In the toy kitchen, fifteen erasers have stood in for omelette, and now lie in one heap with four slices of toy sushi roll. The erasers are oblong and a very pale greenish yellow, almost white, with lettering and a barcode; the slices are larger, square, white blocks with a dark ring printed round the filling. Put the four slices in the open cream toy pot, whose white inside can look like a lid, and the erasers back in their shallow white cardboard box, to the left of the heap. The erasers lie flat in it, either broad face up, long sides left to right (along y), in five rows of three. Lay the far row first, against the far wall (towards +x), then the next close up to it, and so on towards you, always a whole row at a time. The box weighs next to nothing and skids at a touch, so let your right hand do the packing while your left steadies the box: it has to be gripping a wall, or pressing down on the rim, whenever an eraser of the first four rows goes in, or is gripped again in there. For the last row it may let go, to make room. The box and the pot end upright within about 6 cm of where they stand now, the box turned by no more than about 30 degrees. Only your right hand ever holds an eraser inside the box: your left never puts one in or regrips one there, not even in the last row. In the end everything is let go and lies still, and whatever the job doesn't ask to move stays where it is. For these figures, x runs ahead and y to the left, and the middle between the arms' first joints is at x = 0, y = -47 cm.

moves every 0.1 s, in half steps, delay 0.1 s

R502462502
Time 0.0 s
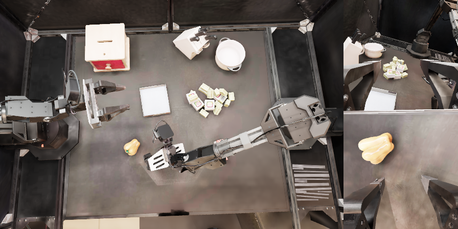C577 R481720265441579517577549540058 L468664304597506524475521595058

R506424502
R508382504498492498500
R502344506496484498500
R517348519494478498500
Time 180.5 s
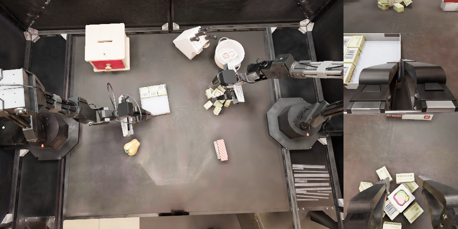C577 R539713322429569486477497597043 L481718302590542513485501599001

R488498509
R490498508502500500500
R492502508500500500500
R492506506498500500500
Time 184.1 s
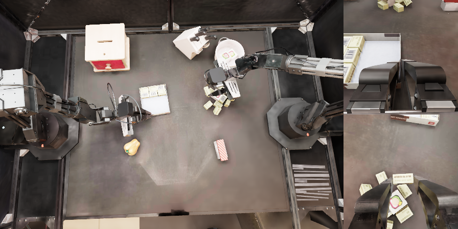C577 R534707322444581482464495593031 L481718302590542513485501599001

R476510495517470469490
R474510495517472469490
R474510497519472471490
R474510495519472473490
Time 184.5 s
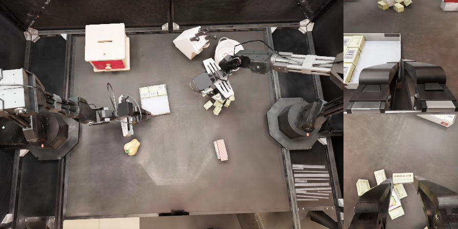C577 R530708321464592483448496586031 L481718302590542513485501599001

R474510497521474473490
R472510497521474475490
R472510497521474477490
R472508497521474477490
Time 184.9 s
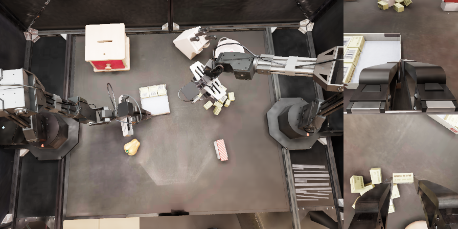C577 R527710321482598490435496576031 L481718302590542513485501599001

R470506499523474479490
R470508497523474481490
R470508497523474483490
R470506497523476483490
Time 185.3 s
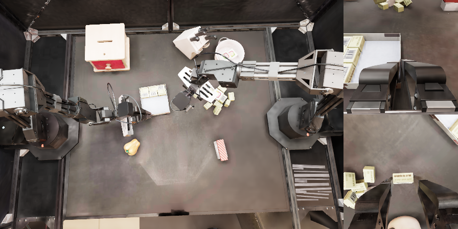C577 R522712320496600501424496564031 L481718302590542513485501599001

R462508494523478485490
R456510494519480489490
R464506494512486495490
R478512497506494496490
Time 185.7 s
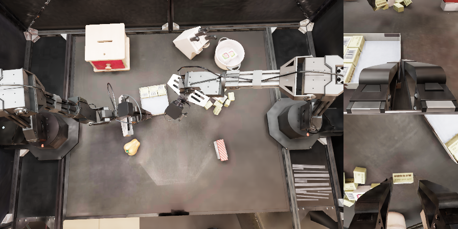C577 R517714320504599513416497554031 L481718302590542513485501599001

R488518499502498496490
R492518500
R494516498500498498490
R494514498
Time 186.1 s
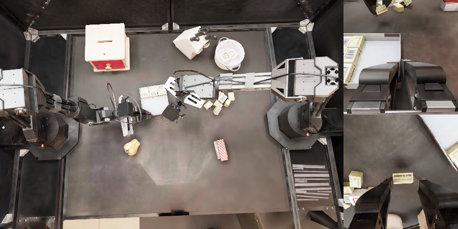C577 R516717320507599514415499553031 L481718302590542513485501599001

R494514498500498498490
R494514498
R492512500500498498490
R492508500
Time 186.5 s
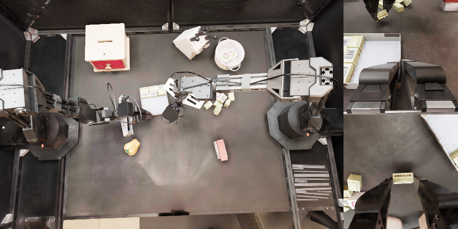C577 R516720320509599514415501553031 L481718302590542513485501599001

R494502500
R494498500
R494498500
R494498498
R494498498
R496498498
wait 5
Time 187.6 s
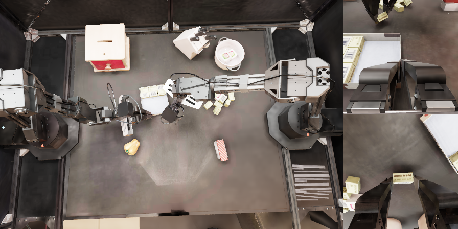C577 R515721319510599514415501552031 L481718302590542513485501599001

hold
R500500500500500500514
R500500500502500500510
R500500500500500500506
hold
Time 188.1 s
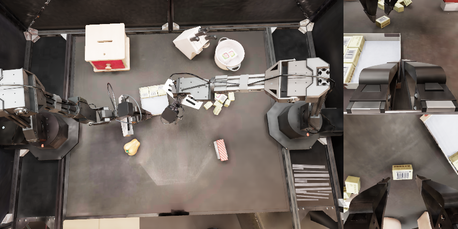C577 R515720319510598514414501552040 L481718302590542513485501599001

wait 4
R500480502502502504500
R500460502502502508500
R500460500498514510500
R506472498494528510500
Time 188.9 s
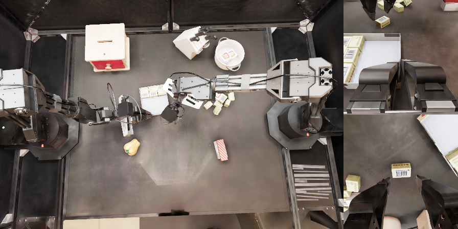C577 R514718319508599514415499553040 L481718302590542513485501599001

R510486496492536508500
R512490501490538508500
R512492503490540510500
R512492503490540510500
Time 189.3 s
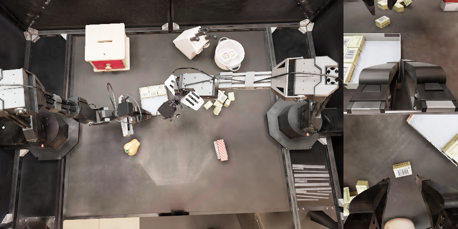C577 R515716318505600508427498569040 L481718302590542513485501599001

R512492501489540512500
R510492498489540512500
R510492500489540514500
R510492500489540516500
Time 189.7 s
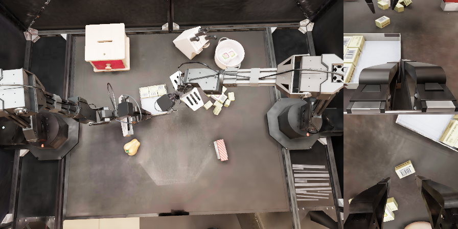C577 R515716317499600501446499584040 L481718302590542513485501599001

R510492500489540516500
R510494502491540518500
R510494502493540518500
R510494500493540520500
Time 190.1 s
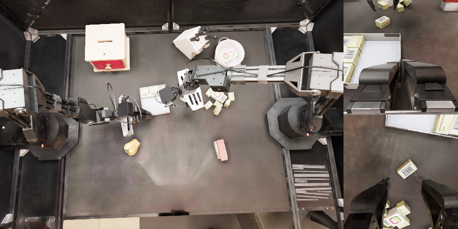C577 R516716317490599497468499595040 L481718302590542513485501599001

R510494500493538520500
R512496501495538522500
R510496502497540522500
R510496502497540524500
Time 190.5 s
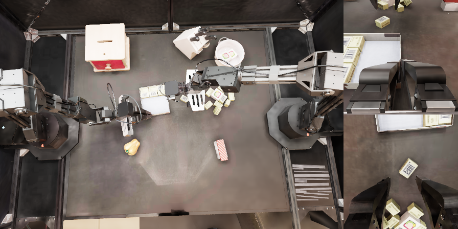C577 R517715316478598497488500599040 L481718302590542513485501599001

R510496500499538524500
R510496500501538524500
R510498496503536524500
R508498494505534524500
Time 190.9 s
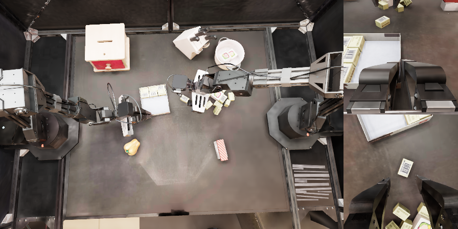C577 R517715317463593505517502598040 L481718302590542513485501599001

R508498496507532524500
R510500496509532524500
R510500496513530525500
R510502494515522519500
